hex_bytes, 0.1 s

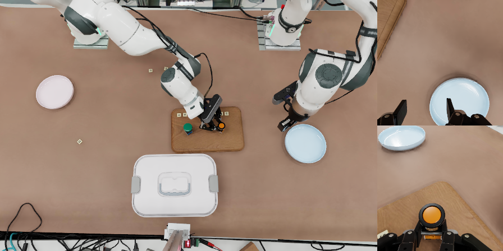R 124 1013 312, 61 71 -36, -51 0 -86, 31. L 396 912 285, 6 99 -9, 84 0 54, 62. Camera 1082, -1 95 30, 100 1 0

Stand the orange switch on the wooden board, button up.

7EB7FF816800800800FFF8008008008008008004D1
